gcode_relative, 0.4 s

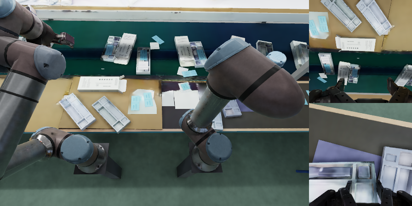R 354 -604 99, 4 -13 -99, -25 96 -14, 55. L 375 367 436, 50 0 -86, -2 100 -1, 88. Camera -175 -5 930, 49 -3 -87, -1 -100 2

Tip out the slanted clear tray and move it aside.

T1 G91 G1 X-47.3 Y-13.8 Z-8.1 A7.2 B-21.4 C-10.0 S14.8
